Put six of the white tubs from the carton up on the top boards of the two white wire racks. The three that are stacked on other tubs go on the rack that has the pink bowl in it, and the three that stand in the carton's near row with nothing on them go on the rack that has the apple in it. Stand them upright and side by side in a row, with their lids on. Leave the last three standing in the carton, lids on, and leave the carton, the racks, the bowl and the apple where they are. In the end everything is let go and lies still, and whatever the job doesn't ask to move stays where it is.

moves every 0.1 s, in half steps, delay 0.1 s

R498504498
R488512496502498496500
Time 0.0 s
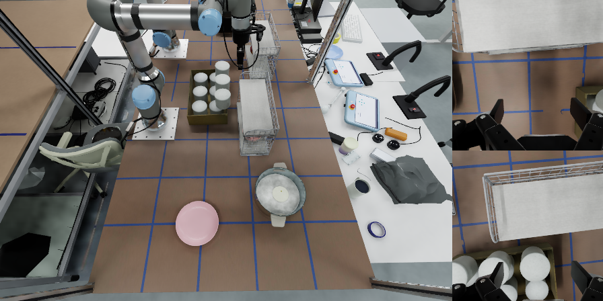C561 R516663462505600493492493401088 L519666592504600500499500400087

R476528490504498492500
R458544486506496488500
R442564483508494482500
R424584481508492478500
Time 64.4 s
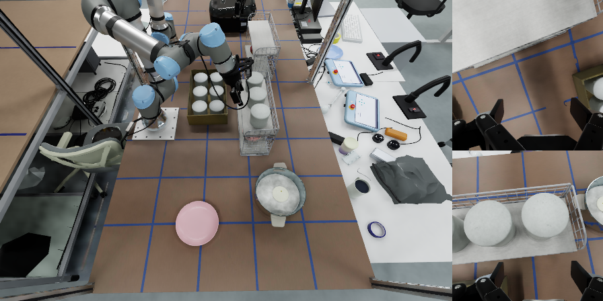C561 R517669413537593497493500400087 L519672579500600497463497407087

L487560382492592508500
L483564374492598508500
L476568368490604508500
L470572362488608508500
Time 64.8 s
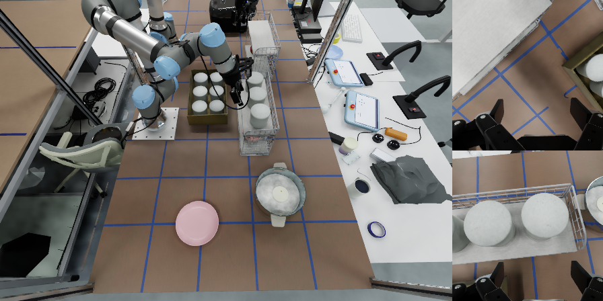C561 R517669413538593497493500400087 L518680565495600495431493428087

L462574358486612508500
L456576355484614508500
L448578353484616508500
L442580351482616508500
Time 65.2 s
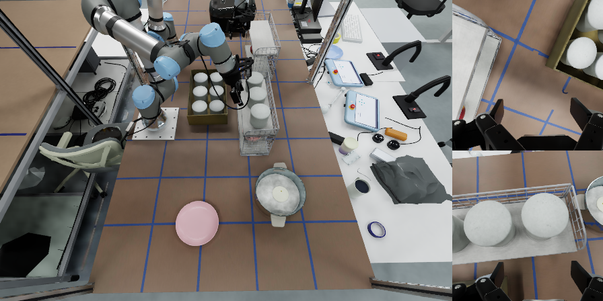C561 R517669413538593497493500400087 L513688548488599493406487468087

L434582351480618508500
L428584353480618508500
L422584357478616508500
L416582361478616508500
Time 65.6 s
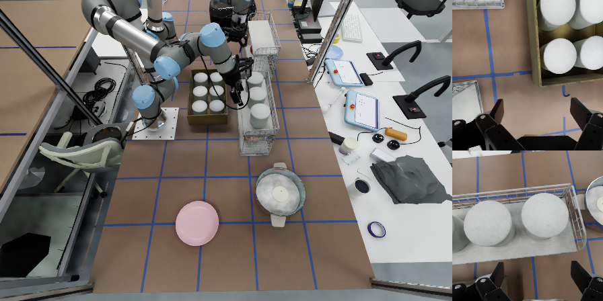C561 R517669413538593497493500400087 L505698531481598493403482517087

L412582365476612508500
L408580371476610508500
L407578377474606508500
L405576385474602508500
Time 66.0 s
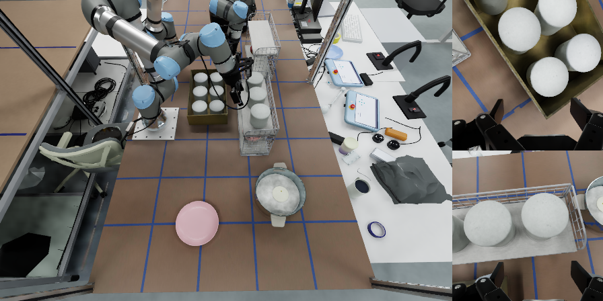C561 R517669413538593497493500400087 L495708515474596494422483560087

L405572393476596508500
L405568401476592508500
L409564411478586508500
L413560419478578508500
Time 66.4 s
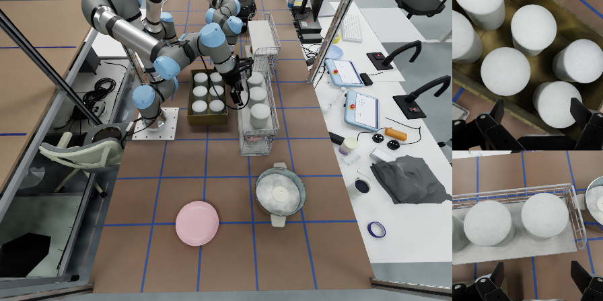C561 R517669413538593497493500400087 L483716502469595495452488587087

L419554429480572508500
L425548437482564506500
L433542447484554506500
L443536455486546504500
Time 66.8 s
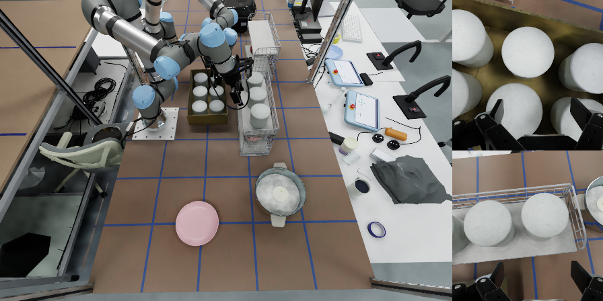C561 R517669413538593497493500400087 L474723494465594498480495598087

L456528465488536504500
L468522474492526504500
L480514484494516502500
L488508490496510502500
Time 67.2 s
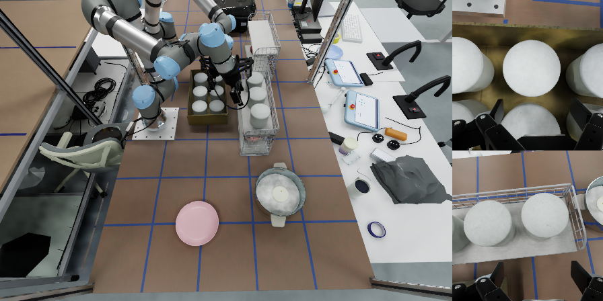C561 R517669413538593497493500400087 L469726490463593499494499600087

L494504494
L496502496
hold
hold
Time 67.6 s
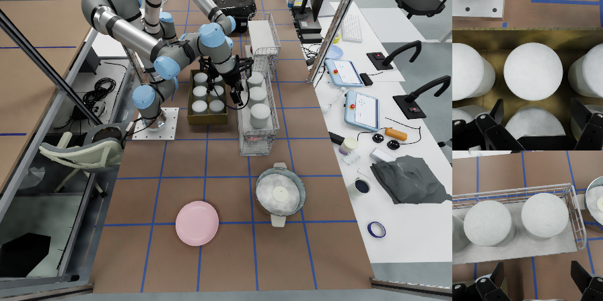C561 R517669413538593497493500400087 L468726490462593499496500600087

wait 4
L494510498
L490520496
L484528496
L484528496
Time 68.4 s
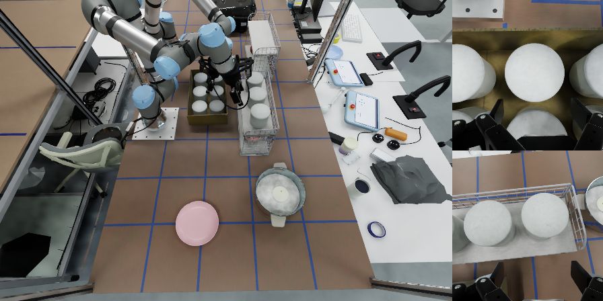C561 R517669413538593497493500400087 L467727489462593498496500600087

L484530498
L486530498
L486530500
L488528500
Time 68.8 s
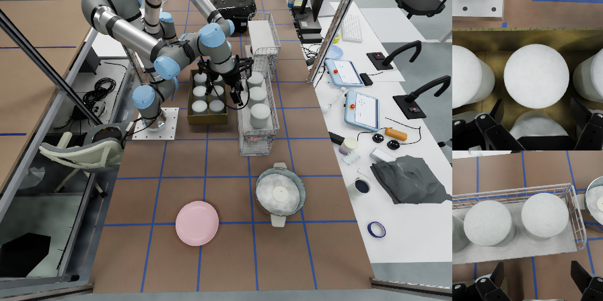C561 R517669413538593497493500400087 L465731489462593498496500600087

L488526500
L490524500
L490524500
L492522500
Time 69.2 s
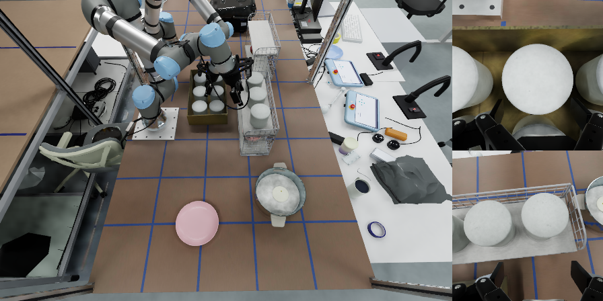C561 R517669413538593497493500400087 L464734489462593498496500600087

L492520500
L492518502
L494516502
L494514502
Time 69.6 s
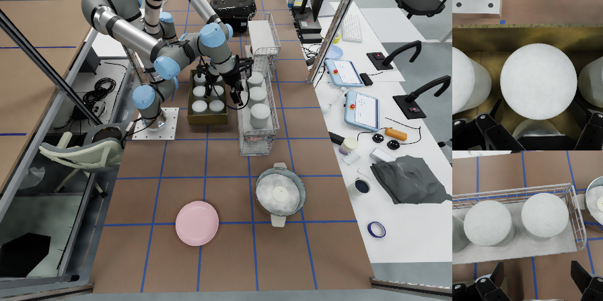C561 R517669413538593497493500400087 L463736489462593499496500600087

L494514502
L494512500
L496510500
L496510500
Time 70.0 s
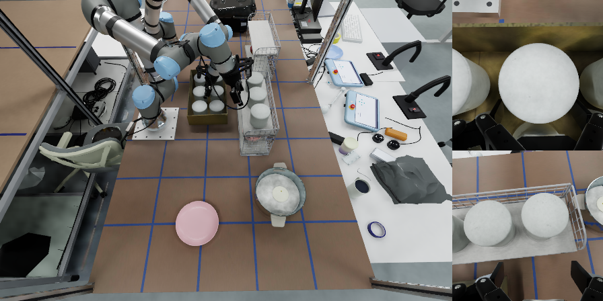C561 R517669413538593497493500400087 L463737489462593499496500600087

L496510500
L496510502
L496510502
L496510502
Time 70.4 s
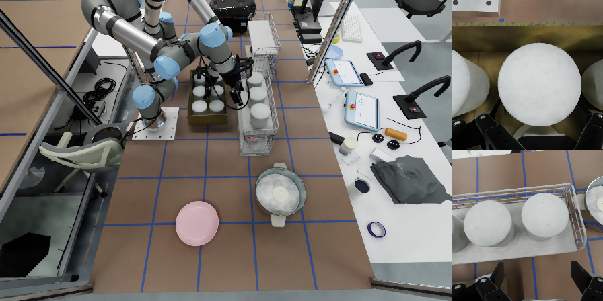C561 R517669413538593497493500400087 L462738489462593499496500600087

L496508502
L496508500
L496508500
L496510500
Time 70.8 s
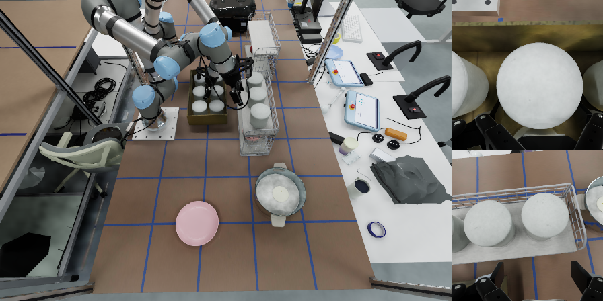C561 R517669413538593497493500400087 L462739489462593499496500600087

L496508500
L498506502
L498504502
hold
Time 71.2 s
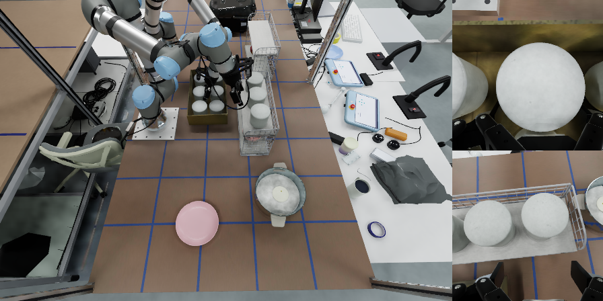C561 R517669413538593497493500400087 L462740489462593499496500600087

hold
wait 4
L502498500500500500460
L502498500500500500460
L500498500500500500460
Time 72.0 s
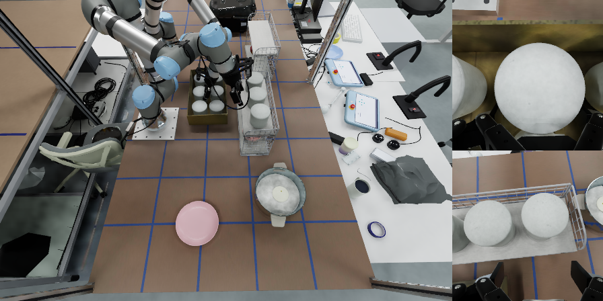C561 R517669413538593497493500400087 L461740489462593499496500600087

hold
L500498500500500500460
L500498500500500500460
L500500500500500500460
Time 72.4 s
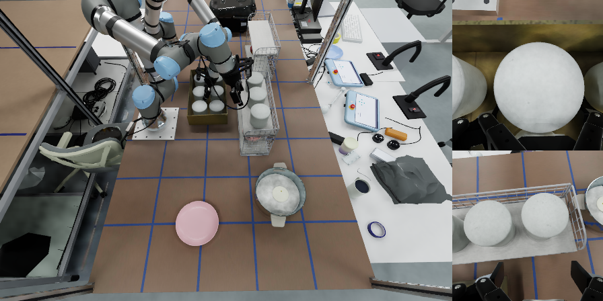C561 R517669413538593497493500400087 L461740489462593499496500600084

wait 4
L502488498
L502476498
L500464500
L500456500
L500452500
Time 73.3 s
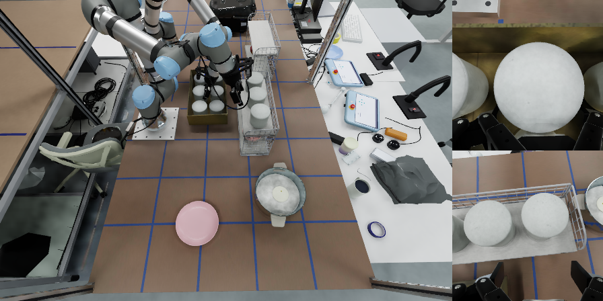C561 R517669413538593497493500400087 L462738489462593499496500600084

L500450500
L500450500
L498460500
L498460500
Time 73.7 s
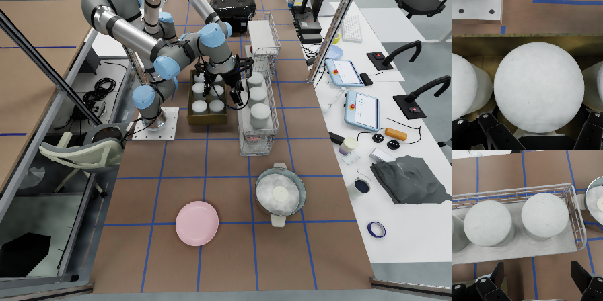C561 R517669413538593497493500400087 L462732489462593499496500600084

L498460500
L500456500
L500452500
L500450500
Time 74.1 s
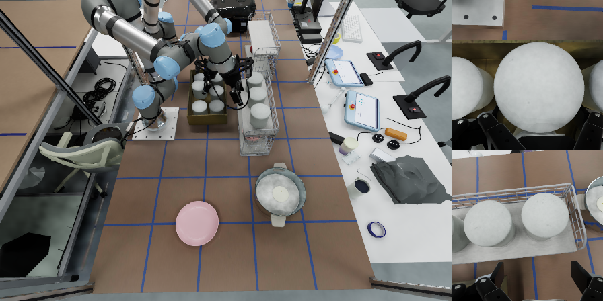C561 R517669413538593497493500400087 L462727489462593499496500600084

L500450500
L500450500
L500460500
L506464506500498500490
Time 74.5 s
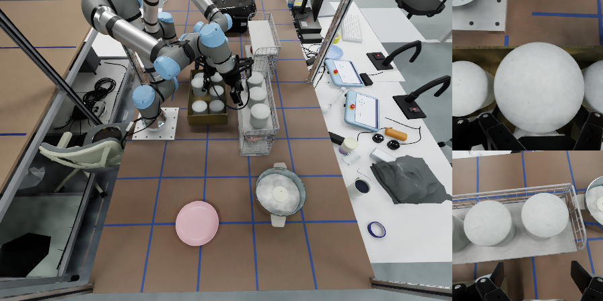C561 R517669413538593497493500400087 L462721489462593499496500600084

L514466510
L520466514500496500490
L524466516500494500490
L528464518500494500490
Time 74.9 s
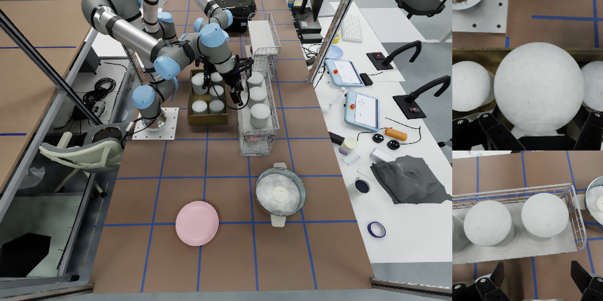C561 R517669413538593497493500400087 L464717490462593498495500600084

L528464518500494500490
L526466518500494500490
L520476512
L512484508
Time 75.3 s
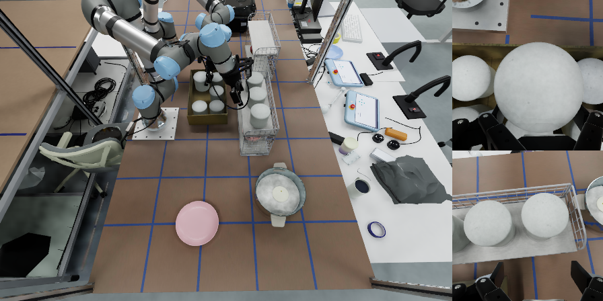C561 R517669413538593497493500400087 L467713492462593497492500600084

L506492504
L502496502
hold
hold
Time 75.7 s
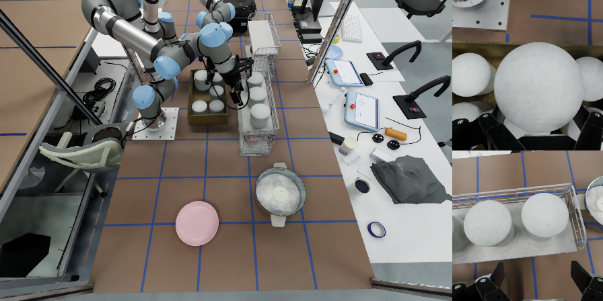C561 R517669413538593497493500400087 L468712492462593497491500600084

hold
L516496510500496500490
L556484539500488500490
L613468585500476500490
L676450642500462500490
L653456626500466500490
L688444676500456500490
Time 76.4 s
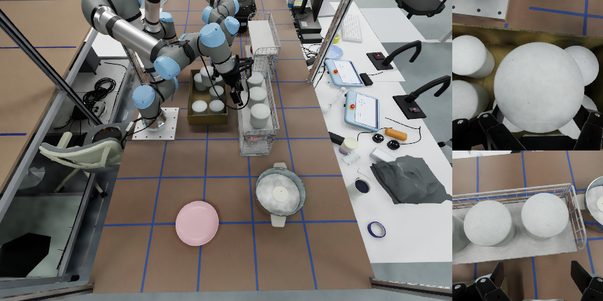C561 R517669413538593497493500400087 L482708503463593493481500598084

L640458638500466500490
L668444692500456500490
L626456653500466500490
L650442710500456500490
